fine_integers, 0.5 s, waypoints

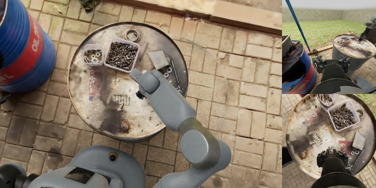R 487 -90 40, 7 14 -99, 92 -39 1, 20. L 299 466 185, 76 -31 -57, -37 -93 1, 102. Camera 237 -169 1327, 18 6 -98, 31 -95 0
48670,-9033,3994,-25433,-16926,-2066,2039,29940,46601,18530,25917,-4851,13433,10180

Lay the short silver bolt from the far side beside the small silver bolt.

49419,-9077,3789,-26512,-15229,-2130,1928,29940,46601,18530,25917,-4851,13433,10180
